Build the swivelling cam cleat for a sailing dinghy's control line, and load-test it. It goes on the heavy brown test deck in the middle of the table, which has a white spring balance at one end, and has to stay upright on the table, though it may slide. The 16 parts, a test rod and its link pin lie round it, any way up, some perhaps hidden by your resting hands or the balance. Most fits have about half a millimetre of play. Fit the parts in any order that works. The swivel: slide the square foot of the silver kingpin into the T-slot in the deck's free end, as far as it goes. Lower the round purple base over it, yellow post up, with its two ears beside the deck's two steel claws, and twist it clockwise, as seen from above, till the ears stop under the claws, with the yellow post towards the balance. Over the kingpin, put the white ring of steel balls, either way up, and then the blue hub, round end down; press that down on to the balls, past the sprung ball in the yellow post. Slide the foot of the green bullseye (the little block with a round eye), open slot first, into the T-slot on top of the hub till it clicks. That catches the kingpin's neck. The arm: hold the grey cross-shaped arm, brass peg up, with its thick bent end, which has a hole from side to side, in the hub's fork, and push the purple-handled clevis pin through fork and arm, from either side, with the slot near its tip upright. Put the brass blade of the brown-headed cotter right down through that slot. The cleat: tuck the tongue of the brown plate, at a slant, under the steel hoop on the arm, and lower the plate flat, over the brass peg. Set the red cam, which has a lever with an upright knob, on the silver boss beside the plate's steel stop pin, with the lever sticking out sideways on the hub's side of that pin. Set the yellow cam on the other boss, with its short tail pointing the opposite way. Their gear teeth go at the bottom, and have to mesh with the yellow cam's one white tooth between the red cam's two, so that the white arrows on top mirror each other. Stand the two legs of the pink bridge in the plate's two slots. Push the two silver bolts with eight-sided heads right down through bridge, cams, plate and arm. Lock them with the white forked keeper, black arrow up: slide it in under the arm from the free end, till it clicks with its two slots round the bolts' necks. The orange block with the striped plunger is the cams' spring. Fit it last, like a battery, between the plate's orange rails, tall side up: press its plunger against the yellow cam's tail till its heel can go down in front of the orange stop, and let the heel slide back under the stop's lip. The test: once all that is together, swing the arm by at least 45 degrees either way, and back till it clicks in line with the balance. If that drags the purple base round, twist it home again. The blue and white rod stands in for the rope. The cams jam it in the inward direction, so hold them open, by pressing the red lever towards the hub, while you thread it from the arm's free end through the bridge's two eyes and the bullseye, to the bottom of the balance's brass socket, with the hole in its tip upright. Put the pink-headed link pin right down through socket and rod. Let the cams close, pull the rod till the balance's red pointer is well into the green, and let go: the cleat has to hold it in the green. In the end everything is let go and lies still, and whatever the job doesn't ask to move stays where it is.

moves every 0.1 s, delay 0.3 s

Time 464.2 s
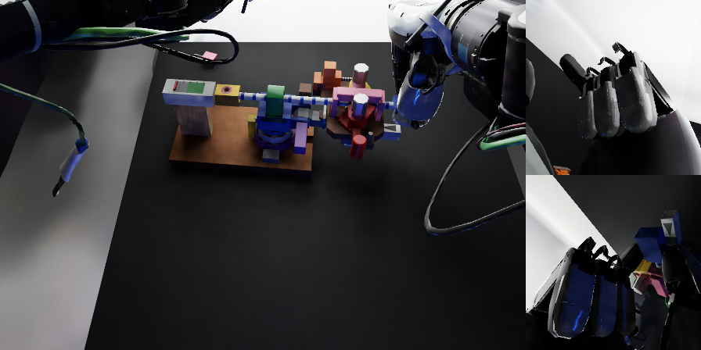C555 R535591336453587511487505401020 L480587383482596523566494575026

L503515497498492500500
L499512499499494501500
L497512499499495501500
L497510499499496501500
L498508499499497501500
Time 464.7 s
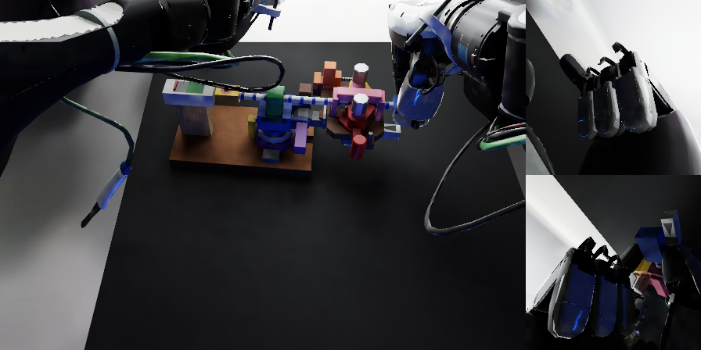C555 R535591336453587511487505401020 L480595382479597516552497585026

L498508499499497501500
L498508499499497501500
L498508499499497500500
L500506499
L500503499
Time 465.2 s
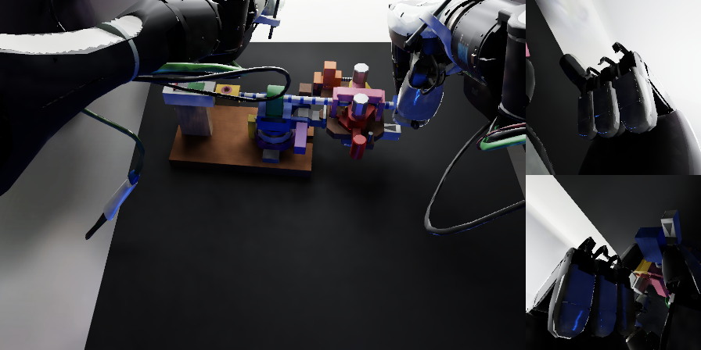C555 R535591336453587511487505401020 L478599382477596513546499589026

hold
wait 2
L498509501500499500500
L497516502
L496518502499499502500
L499512501
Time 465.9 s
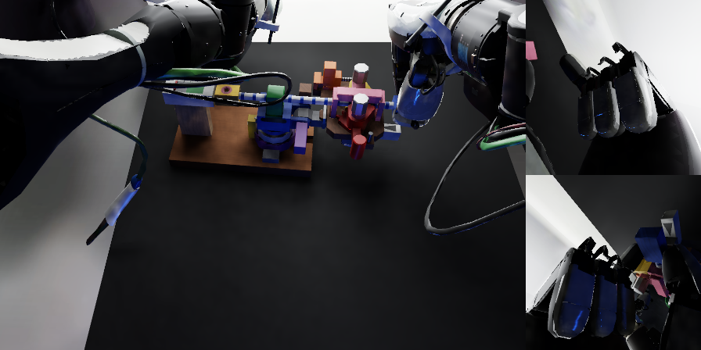C555 R535591336453587511487505401020 L477601381477597512544499590026

L501509501
L501509501
L499510501
L499506500
L501505500
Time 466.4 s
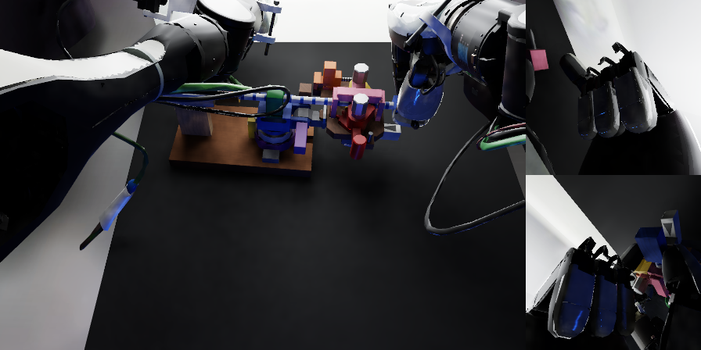C555 R535591336453587511487505401020 L475608382477597511542500591026

L501506500
L500506500
L500505500500500501492
L501503500500500500492
L502502500500500500495
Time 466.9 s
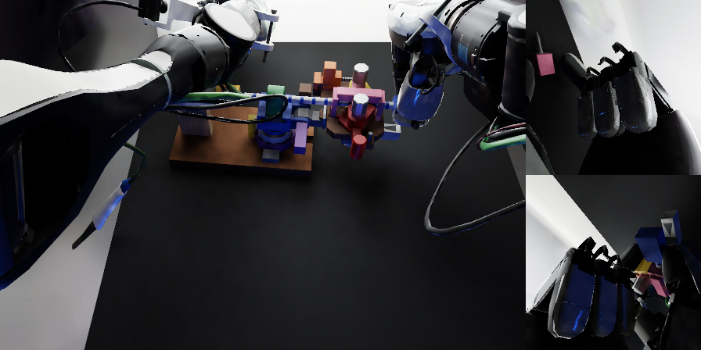C555 R535591336453587511487505401020 L475610383477597511542500591026

L502502499
L502503499
L502503499
L501502500500501501479
L501502500500501500479
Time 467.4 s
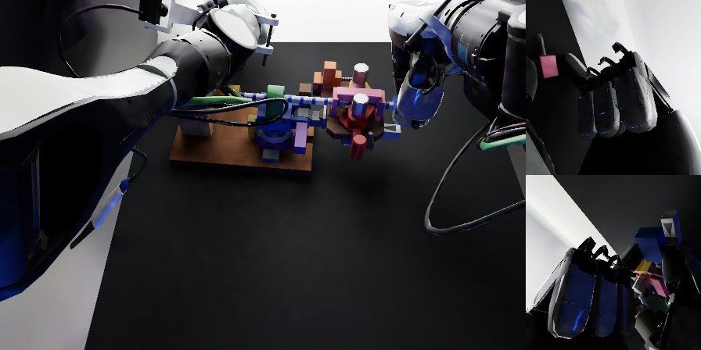C555 R535591336453587511487505401020 L475611383477597511542500591023

L501502499500501501488
L501501499499500501491
L501501499499500500491
L503501499500500498491
L502501499
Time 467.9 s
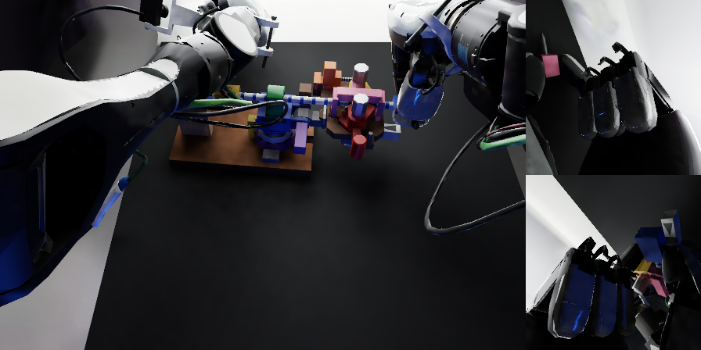C555 R535591336453587511487505401020 L474612383475596512542500591013

hold
hold
hold
L500495500
L501489500
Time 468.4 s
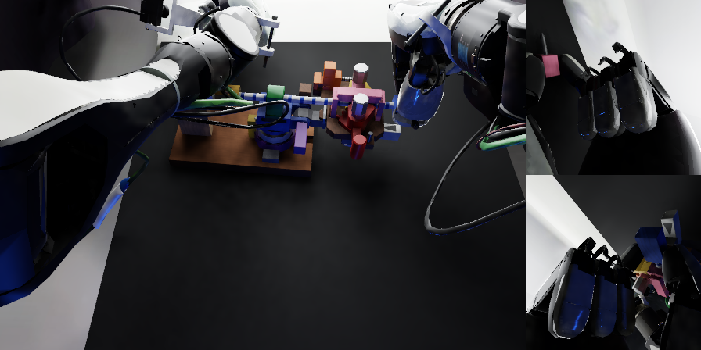C555 R535591336453587511487505401020 L475612383476596512542499591013

L502478501
L501468502
L499474503
L497487503
L496495502
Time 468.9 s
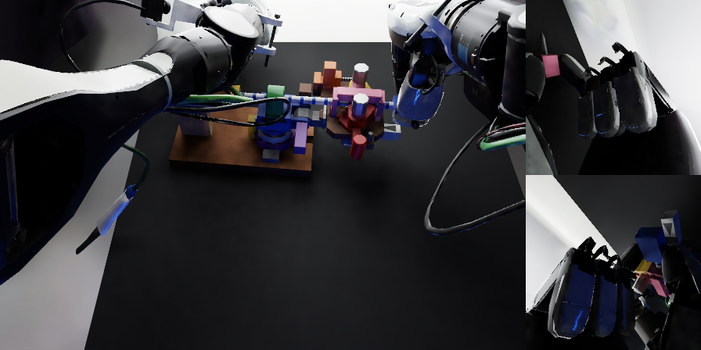C555 R535591336453587511487505401020 L475608382474596510543502590013

L498498501
L499498501
L499498501
L499498501
L499498501
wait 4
L501494497500497494491
L502489494501493487491
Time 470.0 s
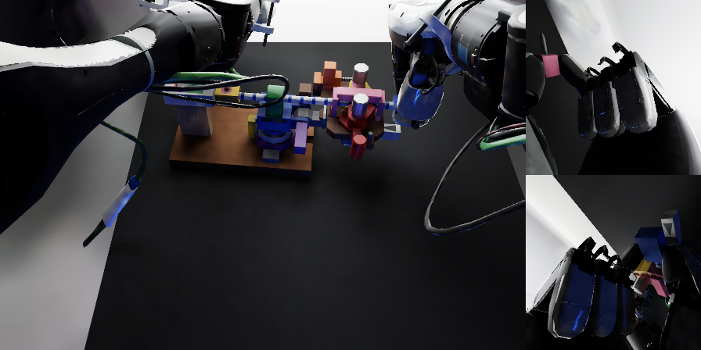C555 R535591336453587511487505401020 L475603383476596511542500591013

L501484491502491484491
L497482490503491485491
L497484487503492485491
L498485486503492485491
L498485485502492485491
L499485485502491485491
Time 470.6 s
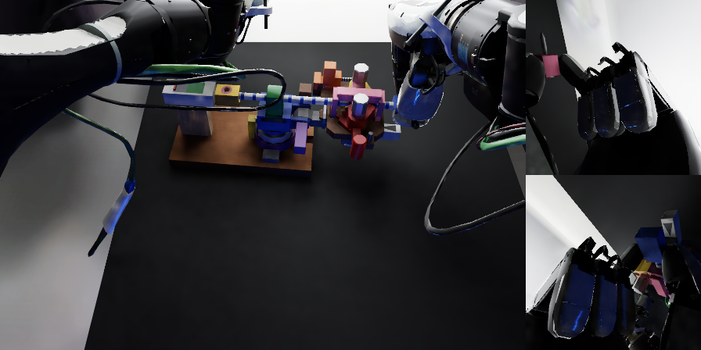C555 R535591336453587511487505401020 L477599378501599511527489596013

L499486485502491485491
L499486484503491485491
L500487483503492484491
L500487483502492485491
L499489483502491485491
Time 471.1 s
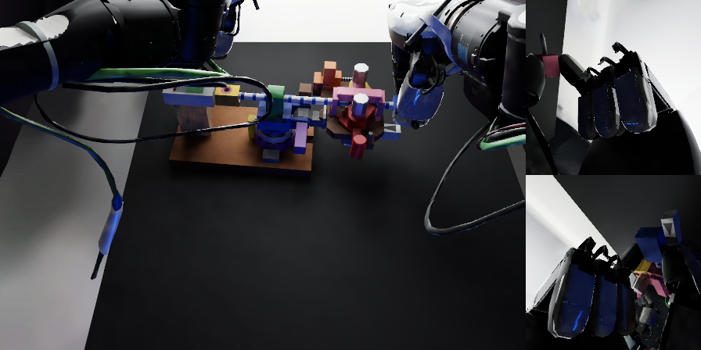C555 R535591336453587511487505401020 L478594371524596516510481598013

L499489483502491484491
L500490482502491485491
L499491482502491486491
L500491482502492485491
L500492481502492485491
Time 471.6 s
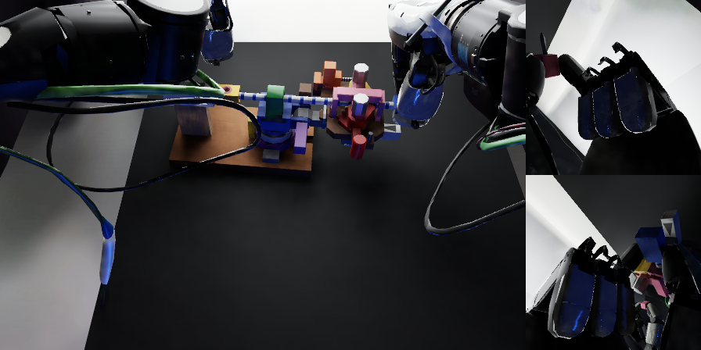C555 R535591336453587511487505401020 L480588363547584525489478597013

L500492482502491485491
L500493482501491485491
L501494482501492485491
L501495482501492485491
L500495483502491485491
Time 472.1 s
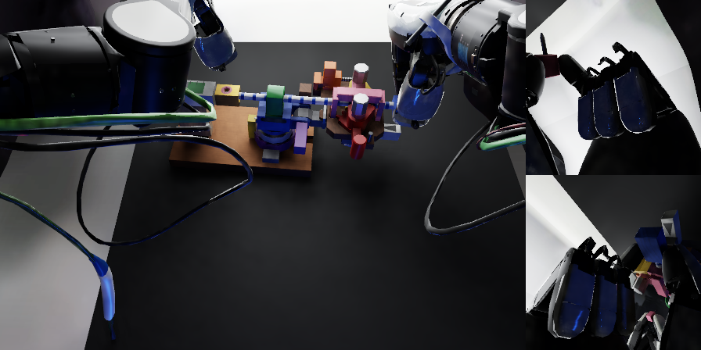C555 R535591336453587511487505401020 L482583354566565537466481592013

L500496484501492486491
L500499489500495492491
L500500491500496493491
L501499492501495491491
L501500490501495491491
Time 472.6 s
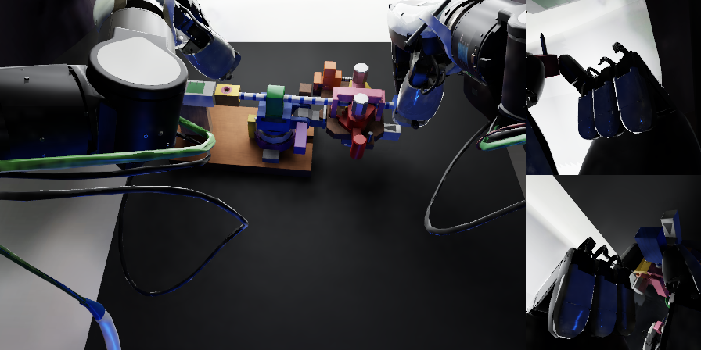C555 R535591336453587511487505401020 L483581348574548547452488587013

L500501493501497495491
L500504494500496494491
L501505494501495490491
L501506493501495490491
L501505494500497495491
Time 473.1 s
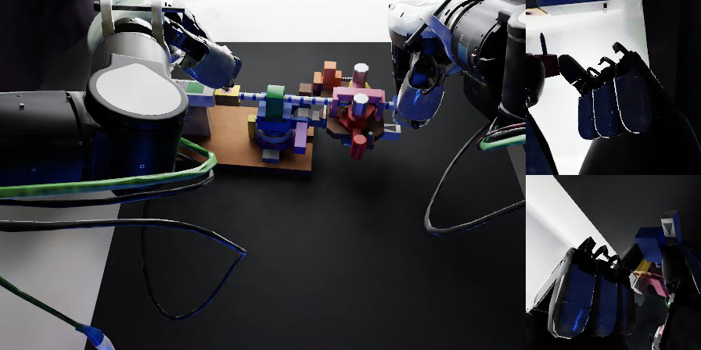C555 R535591336453587511487505401020 L484580345576535555443495582013

L501502497
hold
hold
hold
hold
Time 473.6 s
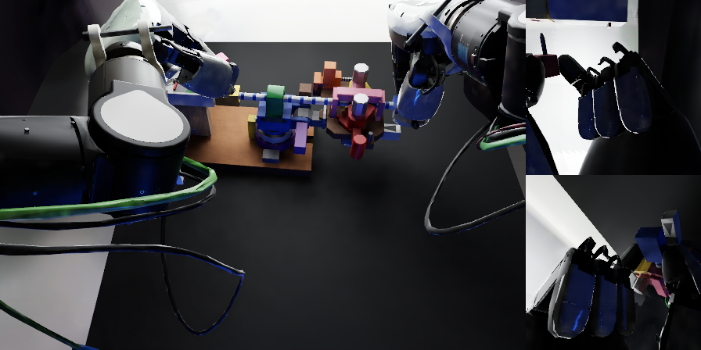C555 R535591336453587511487505401020 L483581343576528559439499579013

hold
L500504500
L499506501
L499506501
L500502501
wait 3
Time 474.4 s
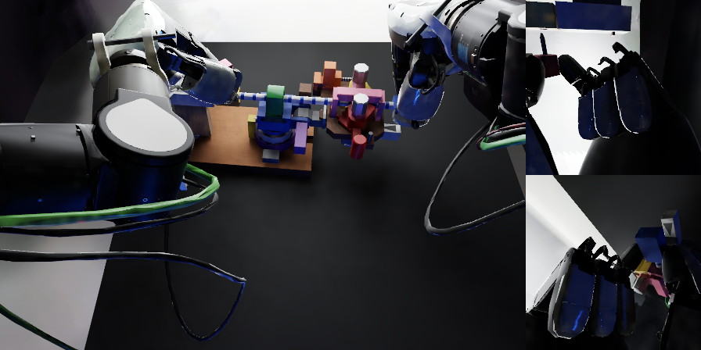C555 R535591336453587511487505401020 L484583342576528558439500579013

L498500501502500499491
L497501500505499496491
L496502499504499498491
L496503499
hold
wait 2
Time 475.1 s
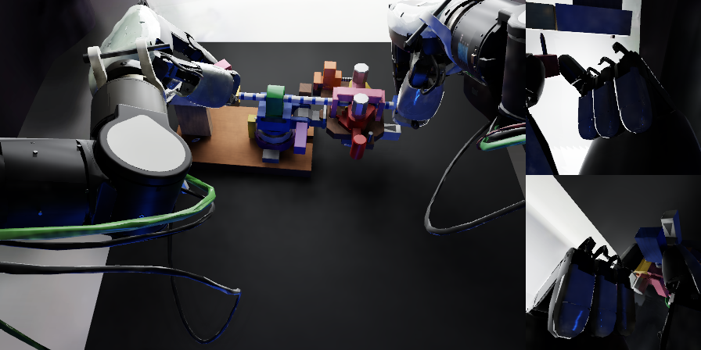C555 R535591336453587511487505401020 L483583342577523560439499579013

L500501500
L501503500501501499491
L501505499
L499506499
L500506500
L500506500
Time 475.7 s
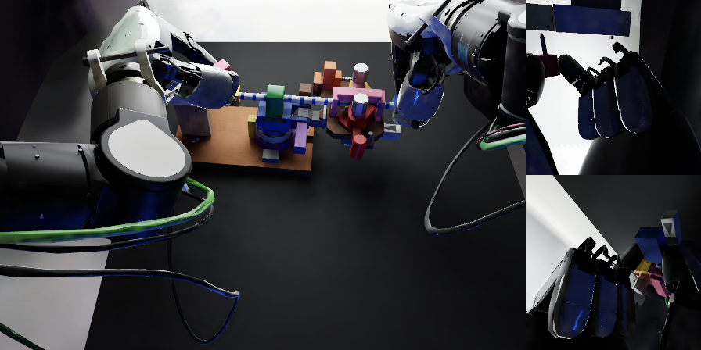C555 R535591336453587511487505401020 L483583342577521560439498579013

L500504499
L500503499
L500502499
hold
hold
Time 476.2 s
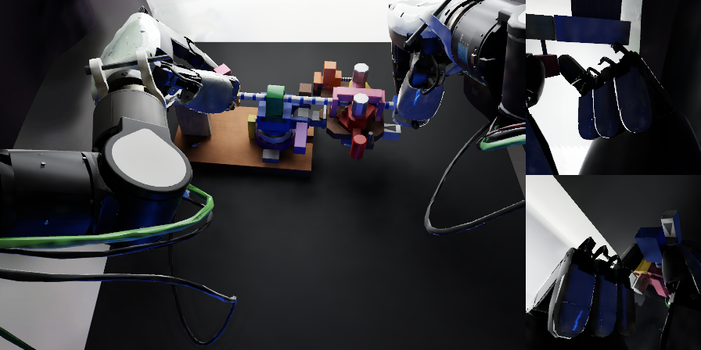C555 R535591336453587511487505401020 L483585342577521560439497579013

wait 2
L500503499
L500505499
L500506499
L499507499500500501491
L499507499
L500508499
L500506499
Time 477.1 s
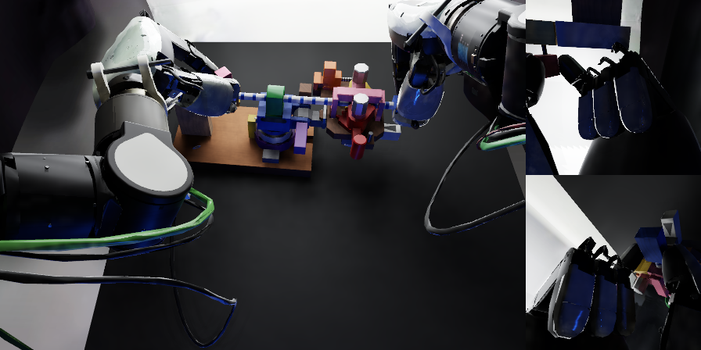C555 R535591336453587511488505401020 L483586342578520560439497580013

L500504499
L499502499
L499502499
L499502499
hold
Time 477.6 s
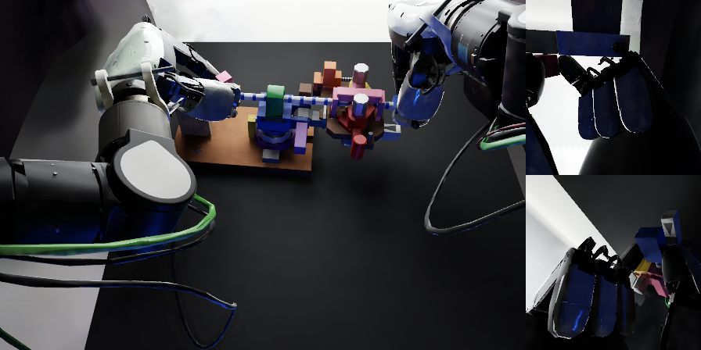C555 R535591336453587511488505401020 L484588342578520560440497580013

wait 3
L501499499
L502498499
L501498500500500500516
L500498501500500499516
L499498501501499499512
L501497501501500499507
L501497501501500500506
L500497502501500500505
L500497502501500500505
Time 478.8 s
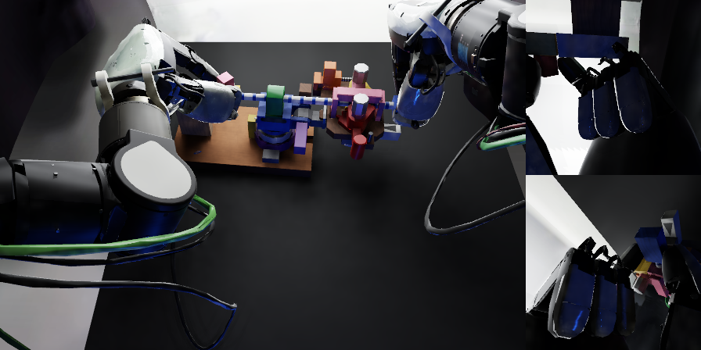C555 R535591336453587511488505401020 L483588342577521560439497579017

L498497499501500500505
L495496496501500500505
L491496494500500500505
L489495493
L489495494
L492495496
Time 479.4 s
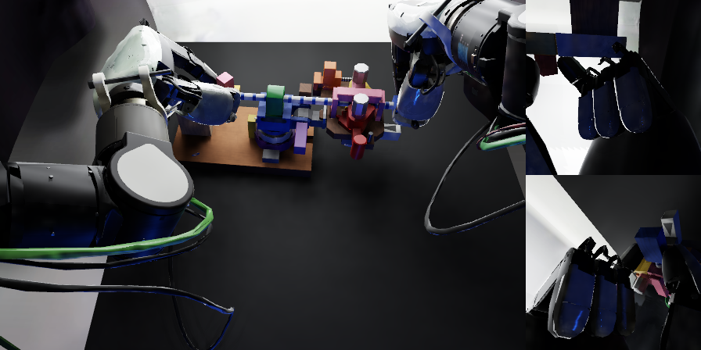C555 R535591336453587511488505401020 L482588341577522560439497579018

L493495496
L494494496
L494495496
L495495497
L497496499
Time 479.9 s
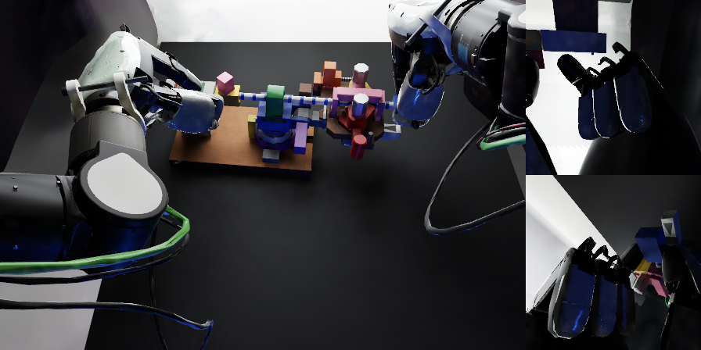C555 R535591336453587511488505401020 L478587338577522560439498579019

L500497500
L501497500
L502497501
L502497501
L501497501
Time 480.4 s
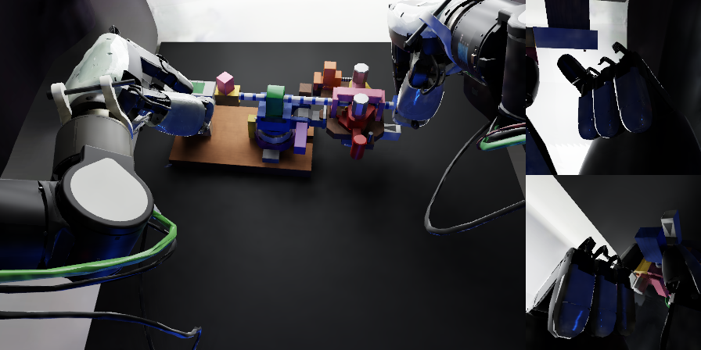C555 R535591336453587511488505401020 L476587337577522560439498579019

L501497501
L500498501
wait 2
R505500500
R510501499
R512501498
R515501498
R517501499
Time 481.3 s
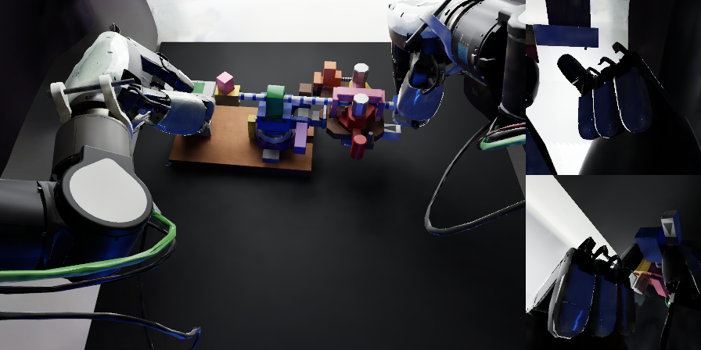C555 R535591336452587511488505401020 L476586337577522560439497579019

R518501499
R519501500500502497490
R519501500500502497490
R520501500500502497490
R521501501500502497490
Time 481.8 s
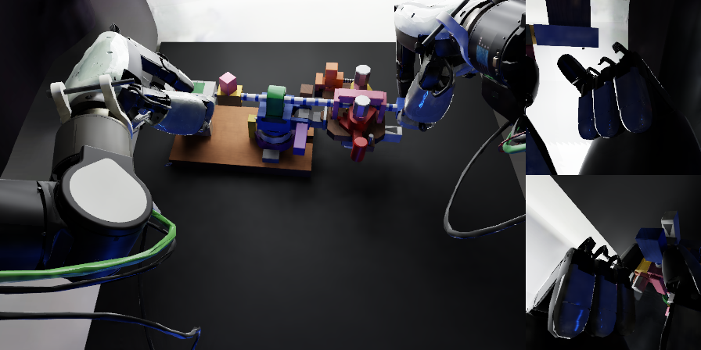C555 R536590335449585509490504401020 L476586337577522560439497579019

R519501501501503497490
R516501502501503497490
R515501502501503496490
R515501502500503496490
R515501502500503496490
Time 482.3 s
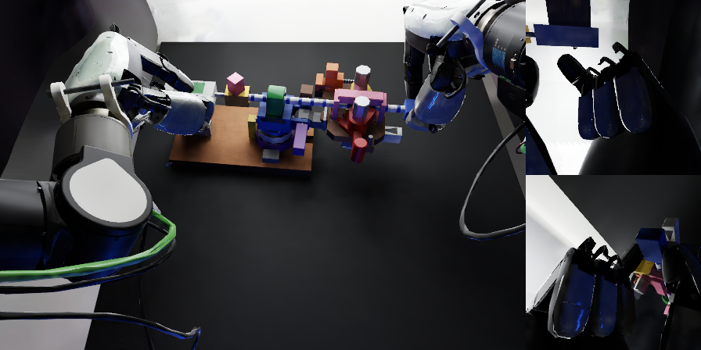C555 R538590334448585508491504400020 L476586337577522560439497579019

R515501502500503497490
R513501503501503497490
R511501503501502498490
R508500502
R506500502
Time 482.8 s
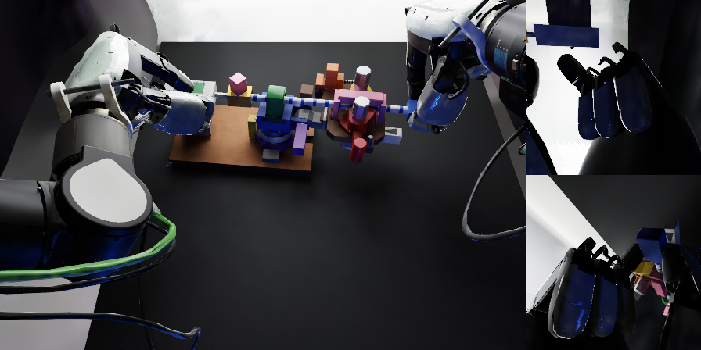C555 R539591334449586508491504400020 L476586337577522560439497579019

R504500502
R503500501
R503500501
R502500501
hold
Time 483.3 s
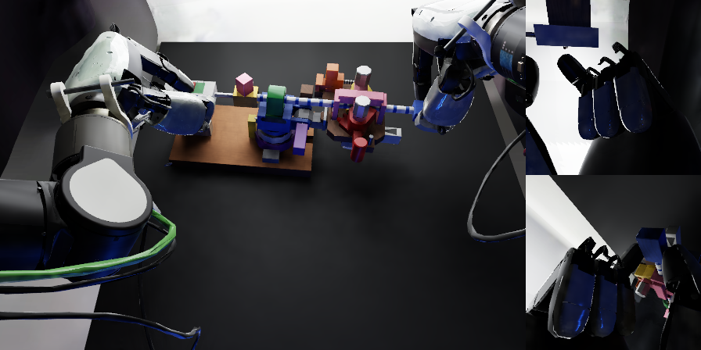C555 R541591334450586509490505401020 L476586337577522560439497579019

hold
hold
R503500500
R506500500
R506499500
R504499500
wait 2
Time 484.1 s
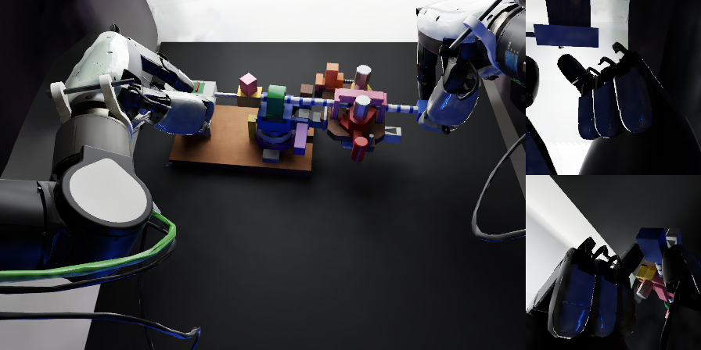C555 R542591335450586509490505401020 L476586337577522560439497579019

hold
R498500499
R496501498
R496501498500500500519
R497501499500500500519
R497501499499500500515
R490502496498498502508
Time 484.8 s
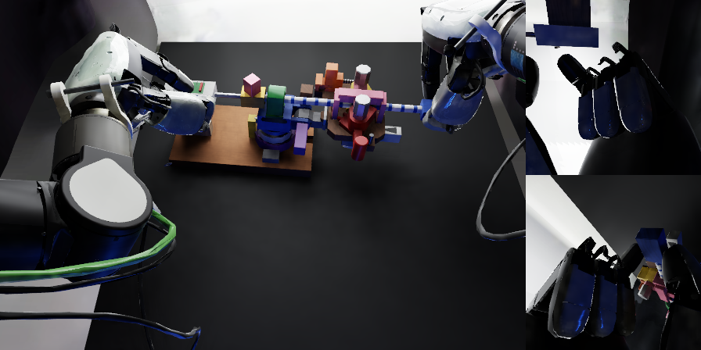C555 R543591334451586510489505401020 L476586337577522560439497579019

R478503492498495504506
R480503493498495503505
R486502495499496502505
R493501498499498501505
R500497499500499500505
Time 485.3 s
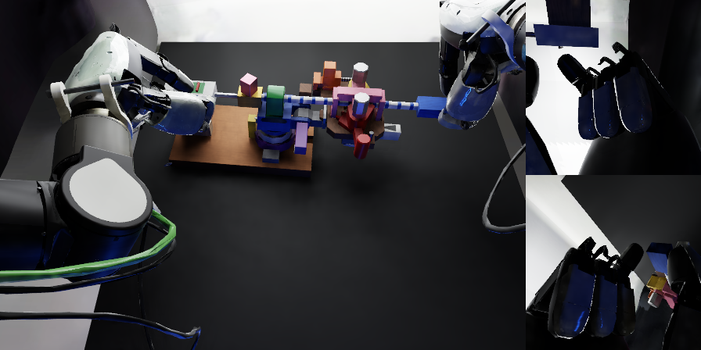C555 R546591335453588512486506401027 L476586337577522560439497579019

R504493499500500500505
R510481498
R517472498
R515478500
R510490501
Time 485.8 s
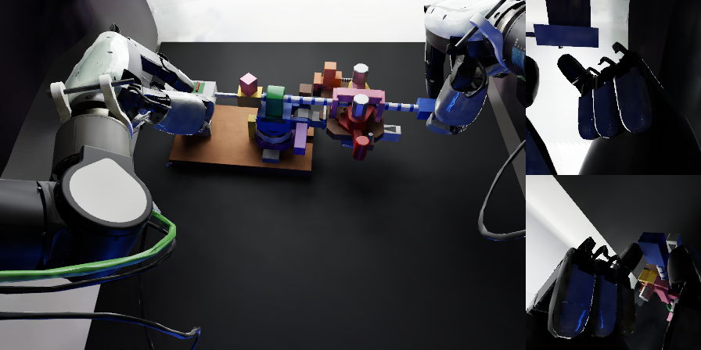C555 R544590334453588510489505401028 L476586337577522560439497579019

R505498500
hold
hold
hold
hold
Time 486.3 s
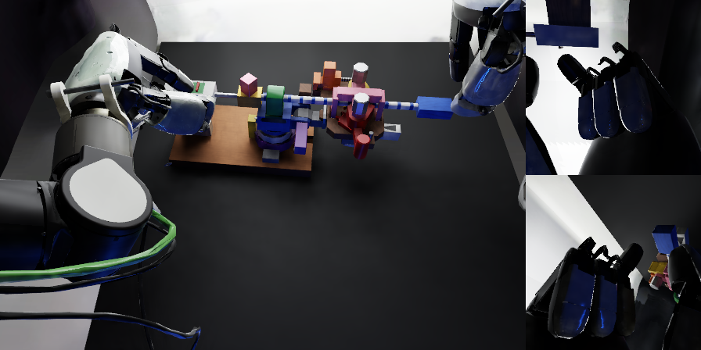C555 R548583334452587511488506401028 L476586337577522560439497579019

R506489496500496495500 L495497499497500506500
R512478492500492490500 L489493499494500511500
R516469490501492490500 L486490499492500513500
R518467488501493491500 L486490499492501513500
R513479492500497496500 L492493500495500507500
R513479491500497496500 L493493498495501507500
R518475488500494491500 L491496495491503511500
R520469486501493491500 L489492494490504512500
